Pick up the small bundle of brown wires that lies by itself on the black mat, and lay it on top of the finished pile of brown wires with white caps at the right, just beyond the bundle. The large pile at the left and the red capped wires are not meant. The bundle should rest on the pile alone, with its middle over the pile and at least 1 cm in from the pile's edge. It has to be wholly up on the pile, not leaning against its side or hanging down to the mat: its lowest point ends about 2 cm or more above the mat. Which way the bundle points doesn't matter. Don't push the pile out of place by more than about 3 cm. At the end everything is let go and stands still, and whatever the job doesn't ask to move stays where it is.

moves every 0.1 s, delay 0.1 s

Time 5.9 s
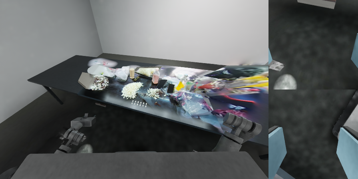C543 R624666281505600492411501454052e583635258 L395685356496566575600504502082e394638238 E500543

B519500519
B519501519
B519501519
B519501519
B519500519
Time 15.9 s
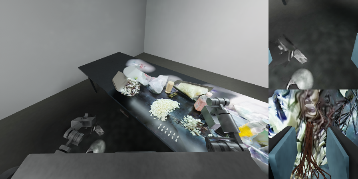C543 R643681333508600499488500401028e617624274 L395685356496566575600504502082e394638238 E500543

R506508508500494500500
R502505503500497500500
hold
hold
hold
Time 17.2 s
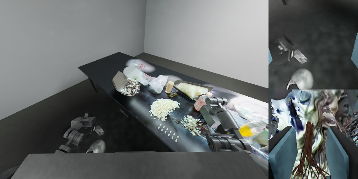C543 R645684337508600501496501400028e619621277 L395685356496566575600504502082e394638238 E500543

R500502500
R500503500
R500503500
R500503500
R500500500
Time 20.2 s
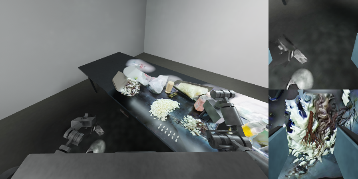C543 R643667336509600500497500400046e620618281 L395685356496566575600504502082e394638238 E500543

hold
hold
hold
hold
hold
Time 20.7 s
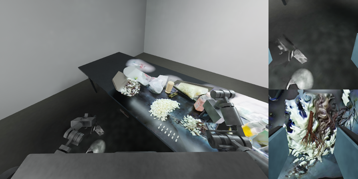C543 R643667336509600500497500400046e620618281 L395685356496566575600504502082e394638238 E500543

hold
hold
hold
hold
hold
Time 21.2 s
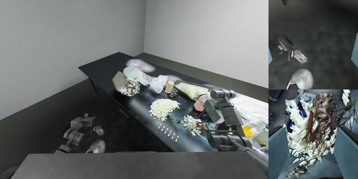C543 R643667336509600500497500400046e620618281 L395685356496566575600504502082e394638238 E500543

done
